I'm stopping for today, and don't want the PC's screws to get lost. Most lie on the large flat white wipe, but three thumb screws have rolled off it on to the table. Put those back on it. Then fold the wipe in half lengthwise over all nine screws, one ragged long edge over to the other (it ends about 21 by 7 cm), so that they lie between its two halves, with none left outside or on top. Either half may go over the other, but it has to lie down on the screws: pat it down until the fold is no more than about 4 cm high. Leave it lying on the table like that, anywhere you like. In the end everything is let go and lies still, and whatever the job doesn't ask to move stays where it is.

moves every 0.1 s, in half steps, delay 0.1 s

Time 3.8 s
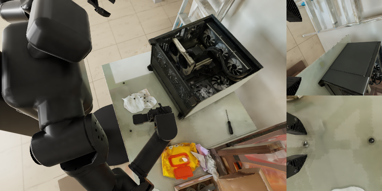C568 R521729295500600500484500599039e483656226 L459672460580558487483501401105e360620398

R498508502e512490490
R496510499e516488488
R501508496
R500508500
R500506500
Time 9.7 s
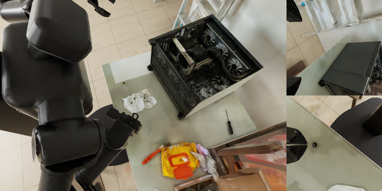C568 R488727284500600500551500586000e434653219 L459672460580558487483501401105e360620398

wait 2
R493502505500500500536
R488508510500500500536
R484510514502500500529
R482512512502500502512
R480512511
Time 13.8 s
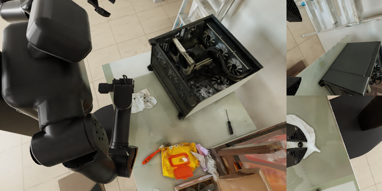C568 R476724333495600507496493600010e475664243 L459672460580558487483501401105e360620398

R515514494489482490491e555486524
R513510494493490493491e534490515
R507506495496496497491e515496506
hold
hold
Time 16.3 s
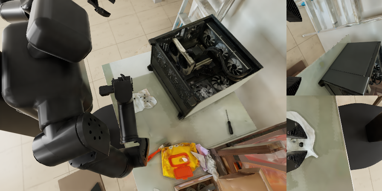C568 R477729333500600499484501599026e488661248 L459672460580558487483501401105e360620398

R505452505502500498508e526488504
R505484505e520492503
R504500499
hold
hold
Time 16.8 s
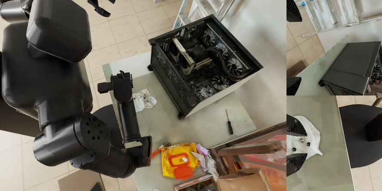C568 R477722333500600500484500599035e491659247 L459672460580558487483501401105e360620398

R505500493500506502500e499498490
R510504471501520508500e495496463
R520510442502538516500e490490428
R535512412501552518500e484480397
R552508388500564516500e479466376
R563500365498570512500e474448365
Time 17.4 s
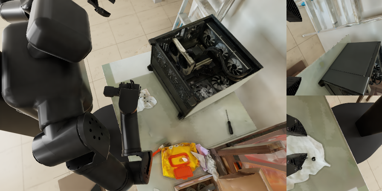C568 R483723320490599503514498599035e489655232 L459672460580558487483501401105e360620398

R571488350497570504500e475430363
R574476345494566497500e480414372
R572466347491558493500e485404391
R568460360488548488500e492402412
R557458383488536486500e497410435
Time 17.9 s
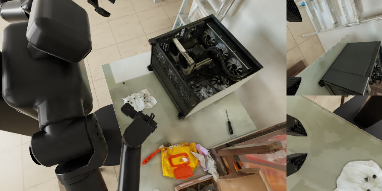C568 R501719283492600505567501574035e484637202 L459672460580558487483501401105e360620398

R540462415492524487500e500428456
R521476448495512491500e502454474
R507490481e501482492
R501498496
hold
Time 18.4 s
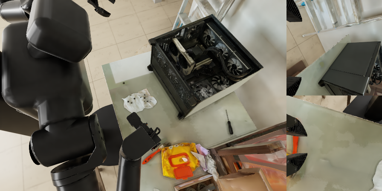C568 R508712268500600500577499564035e484623193 L459672460580558487483501401105e360619399

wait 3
L500504498502502502500e501496504
L505512493507510511500e504486517
L510524483513522522500e509472534
L514538476518532533500e515458551
L513550467522542542500e526448562
L512560459528552546500e537442570
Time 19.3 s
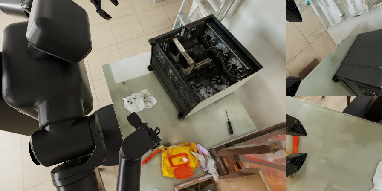C568 R508712268500600500577499563035e484623193 L461678457565573482466507406105e363614406

L511568453532560549500e552440576
L509576447533566551500e568442578
L511578439533574549500e584450578
L512580427532582545500e599460574
L514584413529586538500e612474566
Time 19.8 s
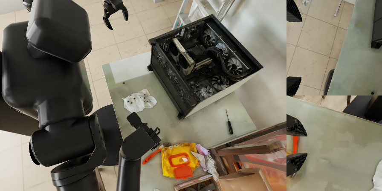C568 R508712268500600500577499563035e484623193 L464695446517598486417507445105e380601425

L518586398526588534500e621492555
L519584379521590525500e627510544
L518580359514590518500e625526530
L512576340504584513500e619540515
L506566331499578506500e611550501
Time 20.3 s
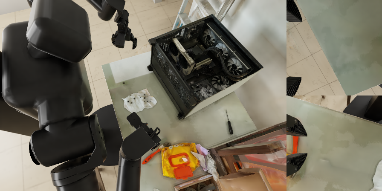C568 R508712268500600500577499563035e484623193 L471715418492599507403491521105e410601437

L496556326494570499500e596556491
L488544329490562499500e583556483
L482530344486552496500e568554479
L480518366486542496500e551546479
L480510398490530497500e535536481
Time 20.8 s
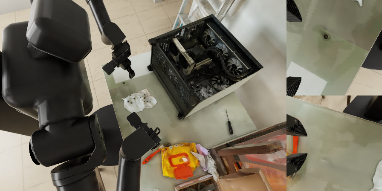C568 R508712268500600500577499563035e484623193 L472726378499600504429496571105e432614435

L487504438492516499500e520522487
L493502475496506499500e507508495
L497502494
L496500497
hold
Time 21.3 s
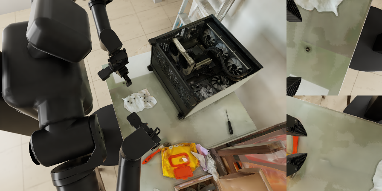C568 R508712268500600500577499563035e484623193 L470727367501600500437500578105e436618432

hold
hold
L498504500500500500460
L496508499500500500460
L496512501500500502460
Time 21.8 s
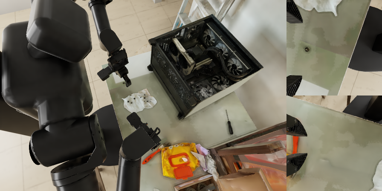C568 R508712268500600500577499563035e484623193 L469727367501600500437500578094e436618432

L496512499500500502460
L496512499500500500467
L496510499500500500477
L496518501500500500488
L500526500
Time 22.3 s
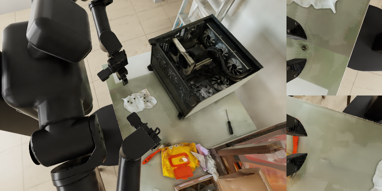C568 R508712268500600500577499563035e484623193 L469730367500600500437500578039e436619432

L498526500
L500520500
L498510500502500500463
L498504500502500500464
L498500498500500500474
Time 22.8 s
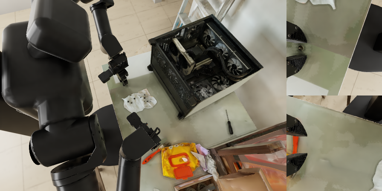C568 R508712268500600500577499563035e484623193 L469734367500600500437500578018e438621431

L500500498500500500490
L500500500500500500490
L500500500500500500490
L500488500
L500474500
L514458490
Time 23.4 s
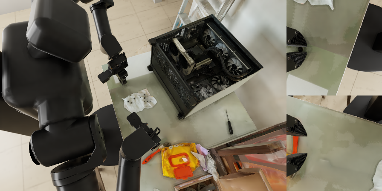C568 R508712268500600500577499563035e484623193 L468733367500600500437500578011e438621431

L527448478
L525464481
L515486494
L504498503
hold
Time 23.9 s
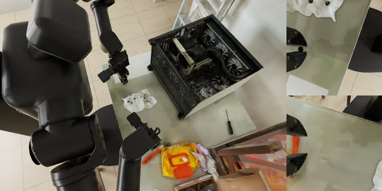C568 R508712268500600500577499563035e484623193 L471726364500600500437500578011e440620430

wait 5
L511504491500506500490e515502494
L537510465498524500490e555508479
L572512433498546500490e601514456
L595508414500556498490e627510433
L600498407501556496490e628502419
L585490415500548498490e606494422
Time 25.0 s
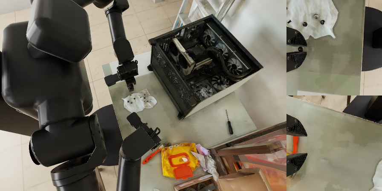C568 R508712268500600500577499563035e484623193 L484728350499600499466500594011e457621422

L556490443500532498490e566494445
L528494476500514498490e528496476
L505500495
hold
hold
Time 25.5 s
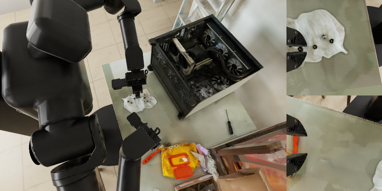C568 R508712268500600500577499563035e484623193 L493726341500600500485500599011e471621412

hold
L498520502
L495542505
L491540507
L492526501
L496512497500500500514
L494506497500500500511
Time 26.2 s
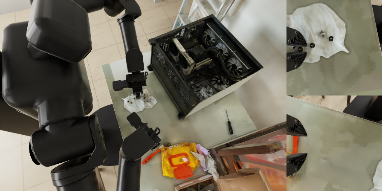C568 R508712268500600500577499563035e484623193 L494732341500600500485500599011e470623411

L496502499500500500509
L496502499
L496502499
L496502499
hold
L498484500500500500505
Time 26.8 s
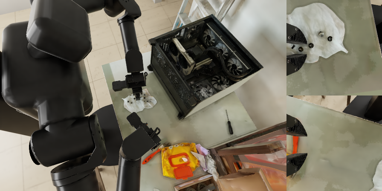C568 R508712268500600500577499563035e484623193 L493733341500600500485500599021e470623411

L500468500500500500505
L504442501500498500514
L508426501500498498512
L508450499500500498508
L508482501
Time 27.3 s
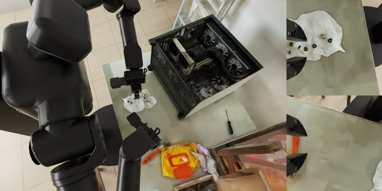C568 R508712268500600500577499563035e484623193 L492722341500600500485500599034e470620413

L504498503
L504498503
L504498503
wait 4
L513508478500494500500e513514480
L539526423500480498500e538544433
L547536369498472500500e550566390
L527528377498476502500e536558400
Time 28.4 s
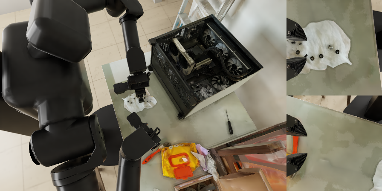C568 R508712268500600500577499563035e484623193 L499724332501600501475499597035e474622408

L509514439498488502500e513530451
L498506486
hold
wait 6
L496524499500502500500
L492546497500504500500
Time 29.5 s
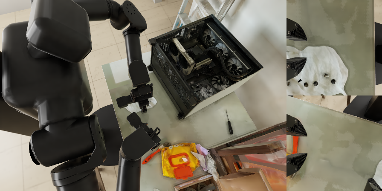C568 R508712268500600500577499563035e484623193 L501727320500600499468501595035e478629396

L490542499
L494524499
L500508500502502500465
L498502498502502500465e494510499
L500500498500500500475e494510501
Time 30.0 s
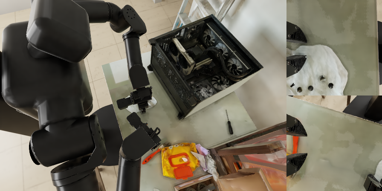C568 R508712268500600500577499563035e484623193 L500734320500600500469500595017e477631394

L500502498498498500492
L502500502500500500492
L500500500500500500492
L502484498503500496492
L502468498503498492492
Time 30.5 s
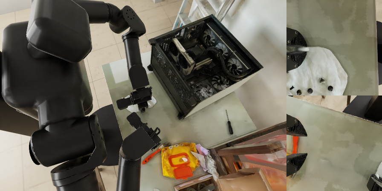C568 R508712268500600500577499563035e484623193 L500734320500600500469500595009e476632395

L500452502501498490492
L496446512501496490492
L492446525493494489492
L487452533488494488492
L492472527491496493492
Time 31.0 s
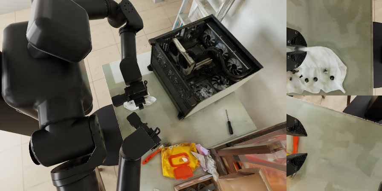C568 R508712268500600500577499563035e484623193 L498722323509600499466504594009e474630401

L495490505e486502516
hold
hold
hold
hold
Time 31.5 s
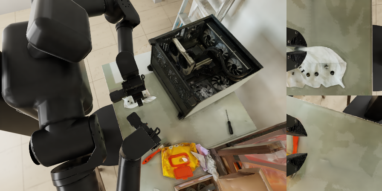C568 R508712268500600500577499563035e484623193 L498720325511599496465507593009e469628408

hold
L491492521493498495492
L482484542483494490492
L472490557479492491492
L472496557479492493492
L472510557479494493492
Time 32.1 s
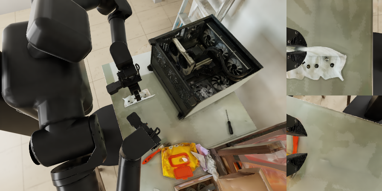C568 R508712268500600500577499563035e484623193 L495718333518597484463521590009e458625419

L472518553479494493492
L473528549480494495492
L476534543478494497492
L481536536480494497492
L486538530482496497492
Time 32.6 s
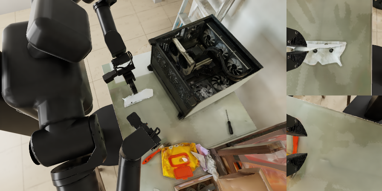C568 R508712268500600500577499563035e484623193 L490723344525591466460542582009e440620430

L490530517486498498492
L492524515492498499492
L495516505
L495514507
L496508501498500502514
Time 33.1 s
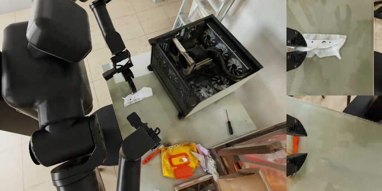C568 R508712268500600500577499563035e484623193 L488728348527587458460550577009e435620432

L496504499500500502513
L498502500500500500510
hold
hold
hold
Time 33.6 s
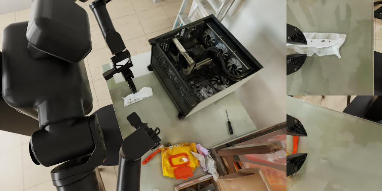C568 R508712268500600500577499563035e484623193 L488729348527586458460550577020e434620432

hold
L493482507500500500510
L488466516500500500510
L484438542500500500540
L480418558500500500540
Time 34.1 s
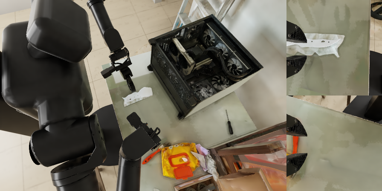C568 R508712268500600500577499563035e484623193 L485724350526586457459550576032e430616434

L480412568502498498540
L482412568501500496540
L494446542500500498539
L508480517500498498527
L504494501500500498514
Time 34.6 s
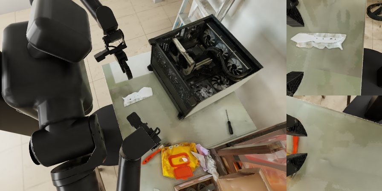C568 R508712268500600500577499563035e484623193 L480708363526587458459550576096e412604437

L502498500500500498505
hold
hold
hold
hold
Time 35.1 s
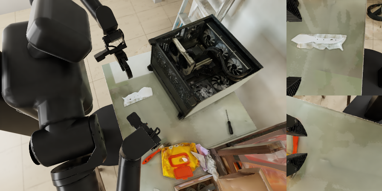C568 R508712268500600500577499563035e484623193 L480707363527586457460550576106e412604437

hold
hold
hold
hold
hold
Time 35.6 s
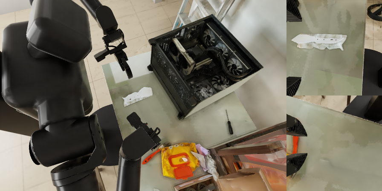C568 R508712268500600500577499563035e484623193 L480707363527586457460550576106e411603437

hold
hold
hold
hold
hold
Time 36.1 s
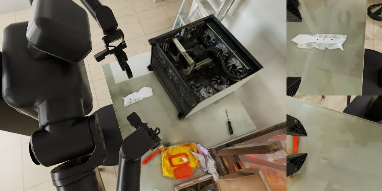C568 R508712268500600500577499563035e484623193 L480707363527586458460550576106e411603437

hold
hold
hold
hold
hold
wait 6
done
